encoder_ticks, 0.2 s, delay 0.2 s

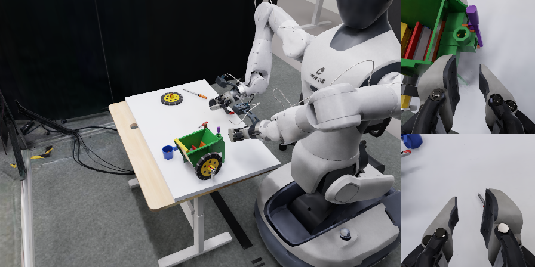R joints -64 16 -5 -130 13 21 -50, 312 -424 113, 92 -12 -38, -19 -97 -18, 24. L joints -9 -90 42 -106 -10 30 13, 343 -169 149, 37 -76 -53, -93 -30 -21, 19. Camera 880 695 971, -32 -71 -63, -91 41 0
1325,2231,1993,574,2198,2283,1476,24,1949,1026,2530,843,1937,2394,2191,19

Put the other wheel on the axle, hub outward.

1345,2274,2026,607,2279,2240,1562,29,1881,976,2509,859,1910,2387,2090,18
